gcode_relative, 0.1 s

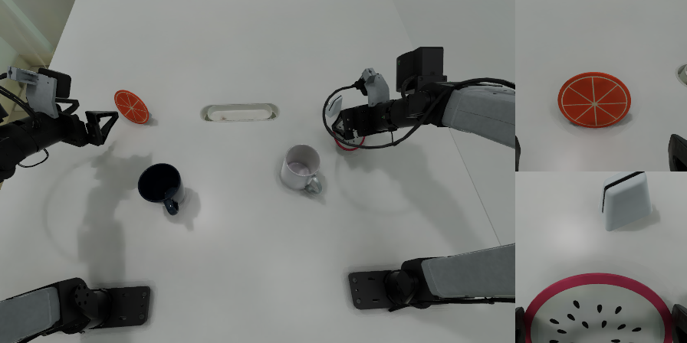R 379 -271 71, 45 26 -86, 28 -95 -14, 92. L 392 328 141, 80 -32 -51, -37 -93 1, 97. Camera 50 -5 560, 39 -4 -92, -6 -100 2

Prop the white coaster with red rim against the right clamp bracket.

T1 G91 G1 X0.5 Y-9.0 Z2.8 A1.8 B-4.6 C2.2 S86.1
T2 G91 G1 X0.0 Y0.0 Z0.0 A0.0 B0.0 C0.0 S98.2
